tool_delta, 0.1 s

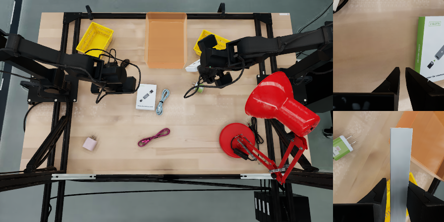R 156 789 373, -33 86 39, -46 -51 73, 16. L -179 888 286, 33 94 -2, 94 -33 -7, 7. Camera 953, 1 97 22, 100 -1 0

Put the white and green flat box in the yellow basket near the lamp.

R467519509502475540493 L499501499500500500493
